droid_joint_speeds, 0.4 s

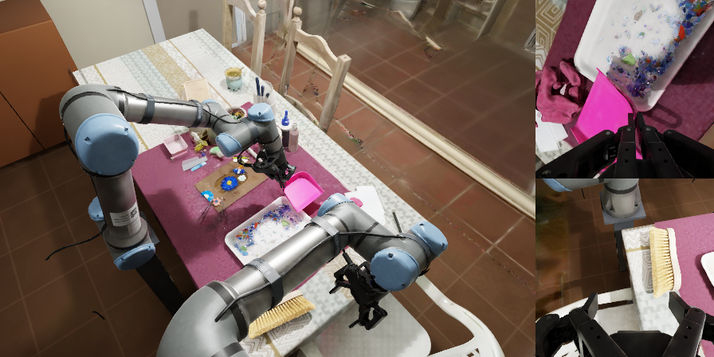R joints -84 -95 -100 -106 99 -167, 379 -353 207, -52 10 -85, 18 98 1, 87. L joints -89 -101 -112 -50 73 144, 541 104 121, 11 -29 -95, -56 78 -30, 6. Camera 79 -459 1082, 35 50 -79, 82 -58 0

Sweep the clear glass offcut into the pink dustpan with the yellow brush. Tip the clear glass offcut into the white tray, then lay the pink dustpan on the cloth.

[0.00, 0.00, 0.00, 0.00, 0.00, 0.00, 0.01, 0.33, -0.55, 0.25, 0.26, -0.48, 0.27, 1.00]
